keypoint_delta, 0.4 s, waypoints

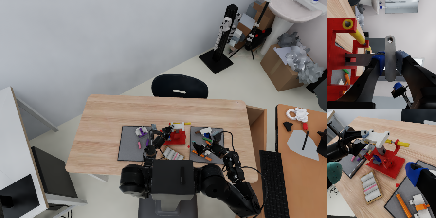R 181 1000 352, -66 36 66, 75 36 56, 93. L 34 1062 447, 67 1 74, 0 -100 1, 14. Camera 1246, -2 88 47, 100 2 0

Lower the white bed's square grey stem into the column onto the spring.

R500500500496498497503502502 L500511500500514500500486500
